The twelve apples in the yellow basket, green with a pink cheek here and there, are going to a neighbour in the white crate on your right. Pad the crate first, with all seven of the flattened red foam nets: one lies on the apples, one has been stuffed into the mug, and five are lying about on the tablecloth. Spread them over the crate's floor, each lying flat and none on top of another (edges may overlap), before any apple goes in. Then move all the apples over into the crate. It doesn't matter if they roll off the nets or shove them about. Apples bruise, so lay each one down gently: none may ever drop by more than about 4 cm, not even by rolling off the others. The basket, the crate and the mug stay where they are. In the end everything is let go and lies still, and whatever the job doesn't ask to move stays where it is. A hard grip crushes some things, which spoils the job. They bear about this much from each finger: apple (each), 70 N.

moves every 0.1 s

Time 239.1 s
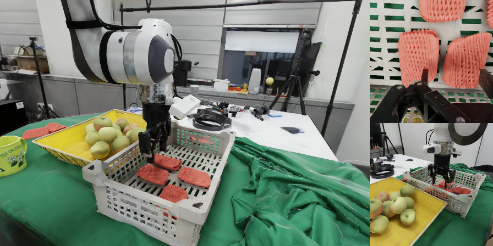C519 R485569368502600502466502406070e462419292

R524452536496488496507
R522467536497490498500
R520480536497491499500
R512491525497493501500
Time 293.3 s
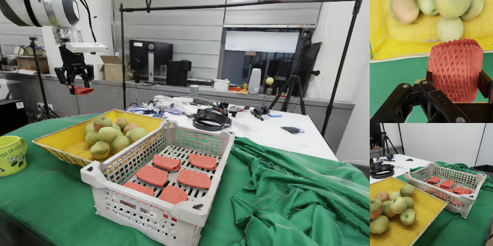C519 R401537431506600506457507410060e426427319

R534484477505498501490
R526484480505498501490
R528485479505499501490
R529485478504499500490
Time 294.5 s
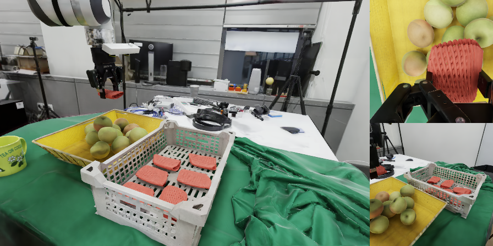C519 R435537419505600507458509410060e435418307

R535485479505498499490
R527485482505499499490
R528486482505499499490
R530486481505499499490
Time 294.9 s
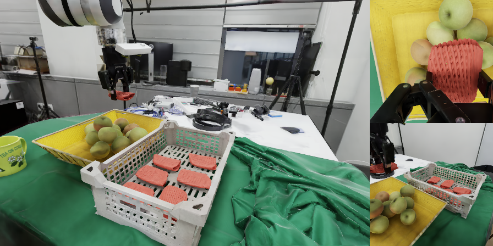C519 R446536415505600508458510410060e437416304

R535486480505498499490
R528486483505499499490
R529486483505499499490
R530486482505499499490
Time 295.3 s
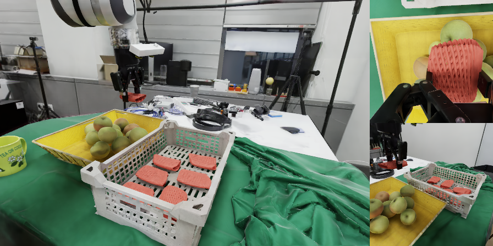C519 R457536410505599509459510409060e439415301

R534486481505498499490
R527486484505498499490
R529487484505499498490
R530488483505499498490
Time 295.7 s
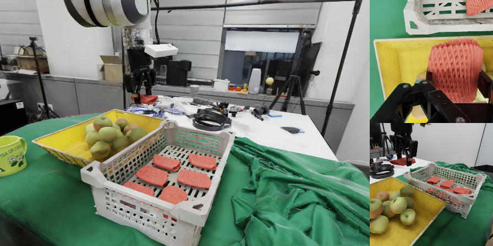C519 R469536406505599510459511409060e441414299

R534489482505499498490
R526488485505499498490
R527493486505499498490
R528498486506498498490
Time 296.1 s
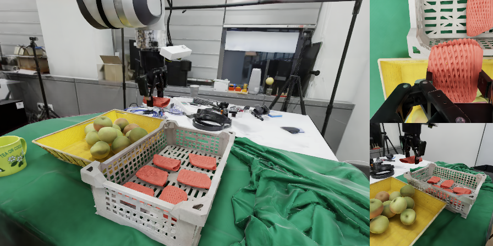C519 R480537402506599511460512409060e444414297

R531502485506498498490
R524501488505499499490
R523509491505499499490
R521517495505498499490
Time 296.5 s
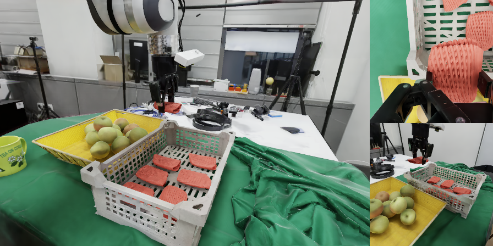C519 R490541397506599512460514409060e447415296

R516516498505498499490
R515523499505499499490
R514528501505499498490
R509520503504499498490
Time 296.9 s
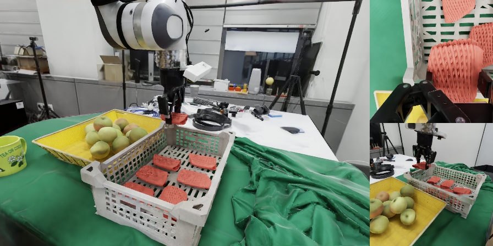C519 R495550395506599514460515409060e451418299

R507525504504498498490
R506528505504498497490
R505520507504498497490
R504525508504498497490
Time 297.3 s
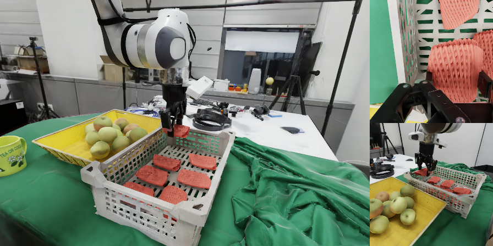C519 R497560394505599515460515409060e456423303

R503527510504498496490
R503520511504498496490
R502520512504498497490
R501518513504499497490
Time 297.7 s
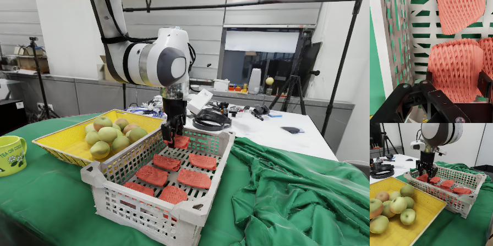C519 R497570394505599515462516409060e459427308

R501515513504499497490
R501512512504499496490
R500508512504499497490
R500505512503500497490
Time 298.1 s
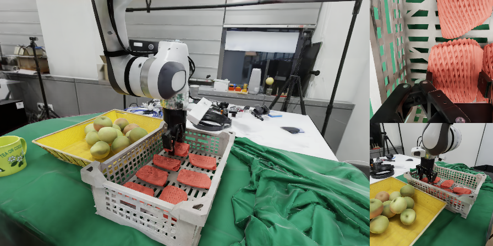C519 R497577394505599516462517409060e461431311

R500502512503500497490
R500500512503500497490
R500499511504500497490
R500499511504500497490
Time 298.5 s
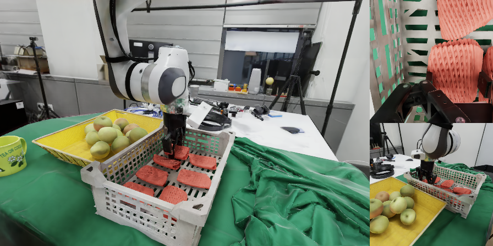C519 R498580394505599516463517409060e462434312

R500499510504500497490
R499496510503500497490
R499493510503500497490
R499494510503500497490
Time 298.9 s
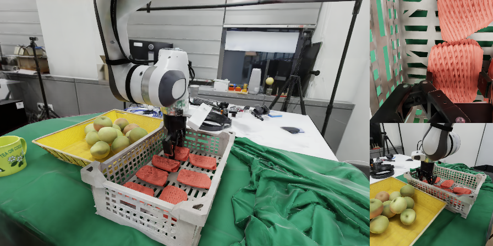C519 R498581394506599516463517409060e462434313

R499494510503501497490
R499494510503501498514
R498493510503501498509
R498494508503500498509
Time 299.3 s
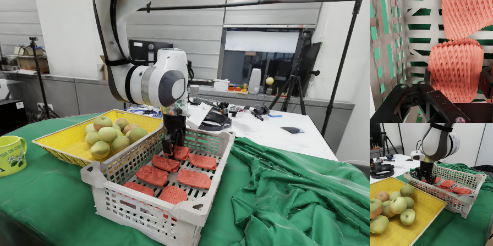C519 R498581396507598517463519409067e462435313

R499494505502500498505
R500496502
R500497499
R500497498
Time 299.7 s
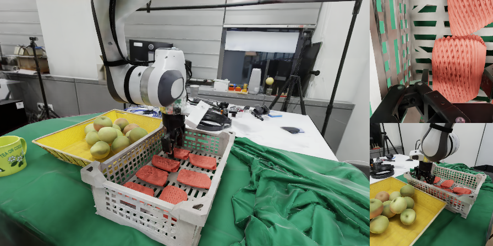C519 R498580397508598519463521409069e461435314

R500497498
R500497498
R499497498
R499497498
R499497498
R499498498
R499498498
R498499497
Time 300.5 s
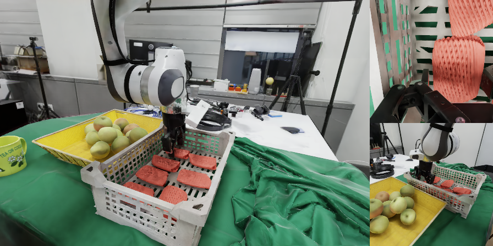C519 R498579397509598519463521409069e461434314

R499500498
R499500498
hold
hold
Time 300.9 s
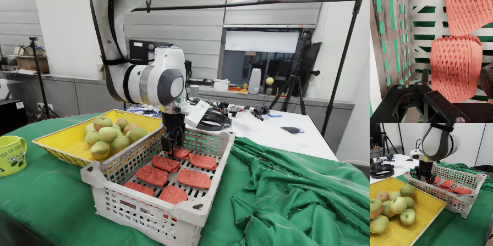C519 R497579397509598519463521409069e461434313

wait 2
R500487500
R500474500
R489454503498501501500
R477439504497502503500
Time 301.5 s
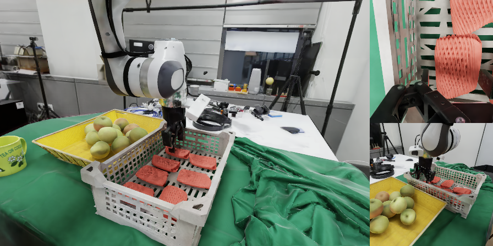C519 R497572398509598519463521409069e458430311

R462432507495504504505
R452431509495504505505
R442440510495505505508
R435450512495505505500
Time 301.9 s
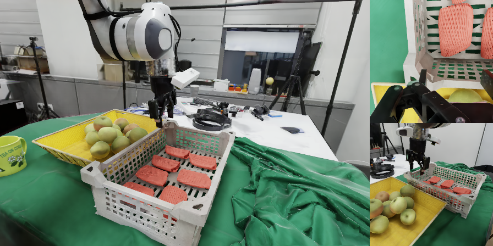C519 R485552402508599514460516410076e449420304

R437468512495505505506
R441481512495504505500
R447490512496504505500
R463495511497503504500
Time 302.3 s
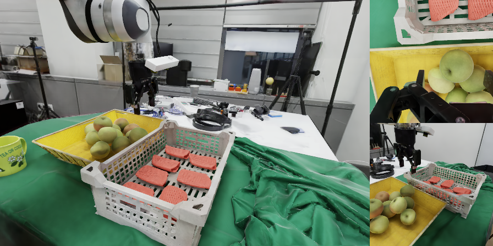C519 R468545405507599509457511410080e442416302

R464498513497503504500
R462499516497503504500
R456499519497503504500
R462500518498502504500
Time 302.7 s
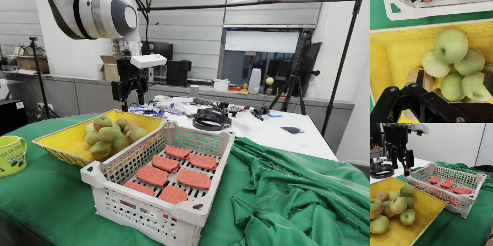C519 R457544407506600507455509411080e439416303

R461503519498502504505
R460505520497502504505
R455507521497502504500
R463508520497502504500
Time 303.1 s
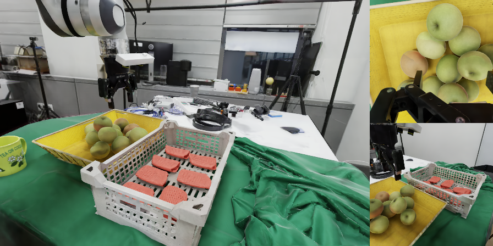C519 R446544410504600505453507412085e436417305

R461510521497502504500
R463512521497502504500
R464512521497502504500
R466512520497502503500
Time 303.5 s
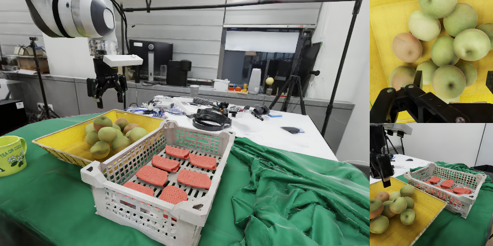C519 R435545413503600504452505413085e434419308

R474510518497502503500
R478510517497501503500
R483510515498501503500
R484510514498501502500
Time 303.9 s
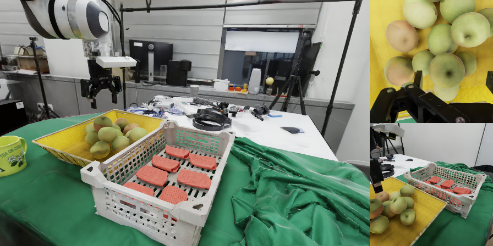C519 R429547415502600502450503413085e433421311

R485510513498501502500
R486510513498501502500
R487509513498500502500
R487509512498500502500
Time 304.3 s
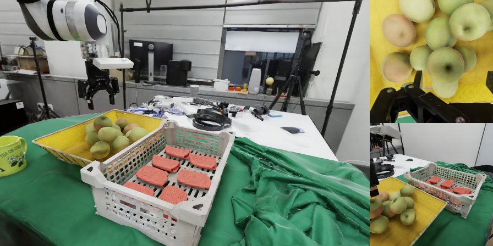C519 R426548416501600502450502414085e432422313

R488509512498500502500
R490508511
R493507510
R494506509
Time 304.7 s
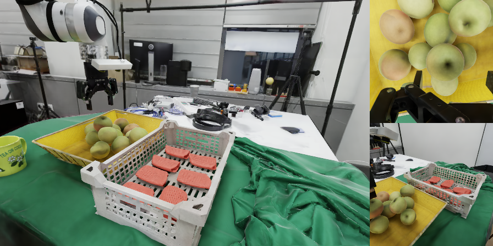C519 R425549417501600501450501414085e432423314

R495505509
R496505508
R497504506
R499503503
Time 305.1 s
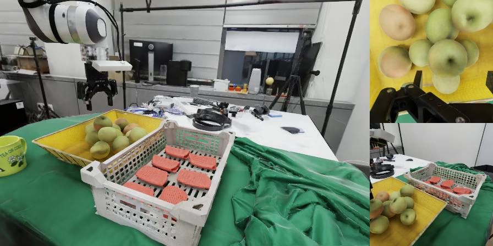C519 R423550419500600500450500414085e432425316

hold
hold
R501498499
R501498498
R501498498
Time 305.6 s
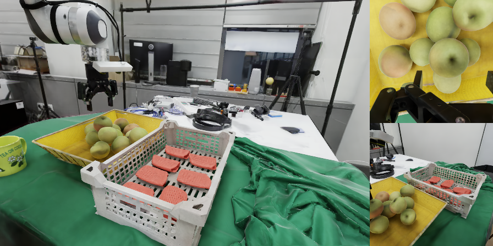C519 R423551419500600500450500414085e433425317

R501498498
R501498498
R501498498
R500498498
R500498498
R500511497
R501523497
R501524497
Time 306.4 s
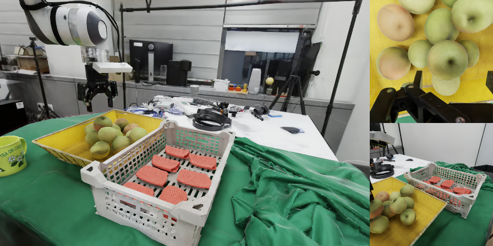C519 R424552418500600499450499413085e433426317

R501530500
R501531504
R501531505
R501526506
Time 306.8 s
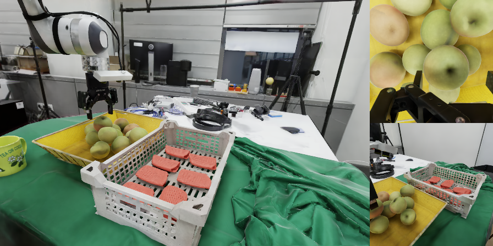C519 R423559417500600498450498413085e434428319

R501523506
R501520506
R501518507
R501518507
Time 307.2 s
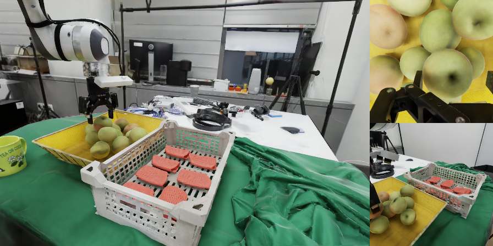C519 R424563417499600498450498413085e434430321

R501518507
R500518507
R500516507
R500513507
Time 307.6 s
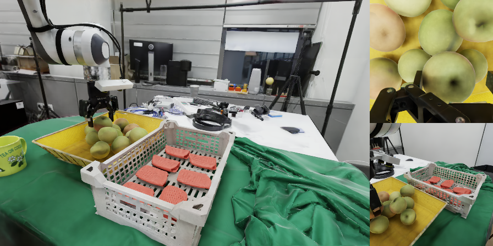C519 R424566416499600498450497413085e435431322

R500510508
R500509508
R500508508
R500507506
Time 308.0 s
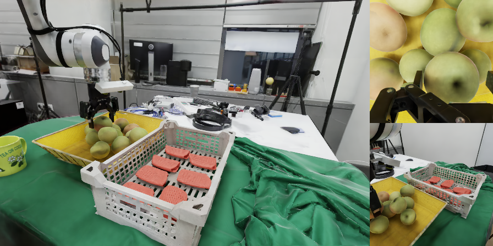C519 R424567417499600499450499414085e434432323

R500505505
R500503503
R501500502
R501499501
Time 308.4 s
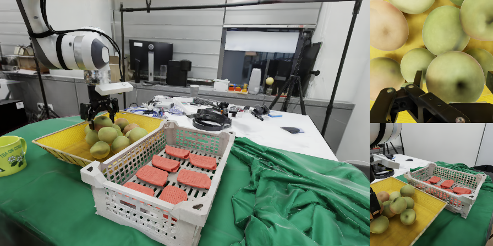C519 R424569418500600500450500414085e434433324

hold
hold
hold
hold
R500500499499500500460
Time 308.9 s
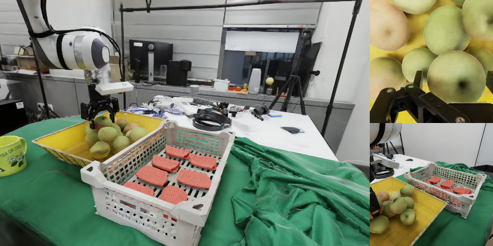C519 R424568419500600500450500414084e434433324

R500500499499500500460
R500500499499500500460
R500500499499500500460
R500500499499500500460
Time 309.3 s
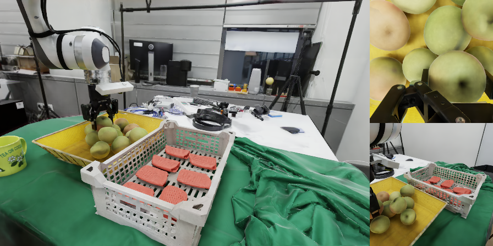C519 R424568419500600500450500414070e434433324

R500500499499500500460
R500500499499500500460
hold
hold
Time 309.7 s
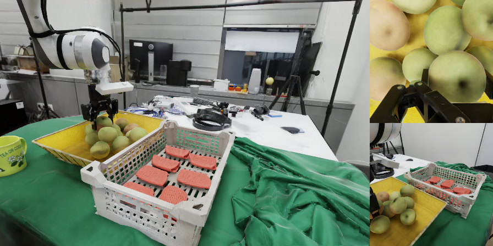C519 R424568419500600500450500414070e434433324

hold
hold
R500487499
R500474499
